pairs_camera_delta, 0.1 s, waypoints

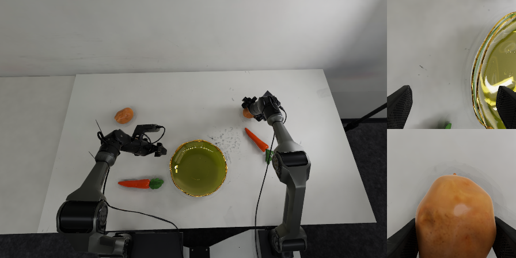R 284 -90 1030, -3 5 100, 73 68 -1, 65. L -158 94 874, 46 26 85, 88 -3 -47, 81. Camera 941, 0 -40 -91

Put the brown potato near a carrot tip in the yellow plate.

R: position x=-4 y=-5 z=+3 rotation rx=+1.0 ry=-0.3 rz=-0.2 grip=-28 | L: position x=-38 y=-33 z=+17 rotation rx=+6.5 ry=-4.6 rz=+11.2 grip=+14
